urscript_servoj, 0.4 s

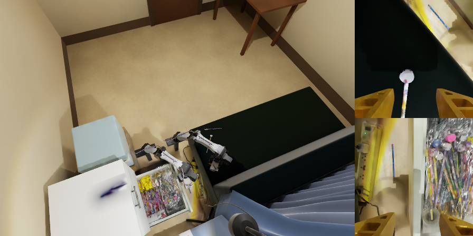R joints 34 136 139 -89 13 34, 407 73 328, 18 -15 -97, -1 -99 15, 42. L joints 32 129 133 -92 16 75, 391 357 358, 18 -21 -96, -68 -73 3, 39. Camera 609 -64 1914, -43 17 -89, 36 93 0
servoj([0.5974, 2.3792, 2.4249, -1.5569, 0.2336, 0.5952]) # right
rq_move(142) # right
servoj([0.5636, 2.2489, 2.3144, -1.6041, 0.2761, 1.3051]) # left
rq_move(149) # left

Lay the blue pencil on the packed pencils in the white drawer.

servoj([0.6596, 2.4862, 2.4105, -1.4528, 0.2782, 0.6600]) # right
servoj([0.6916, 2.2289, 2.2967, -1.6137, 0.2927, 1.5315]) # left
rq_move(148) # left
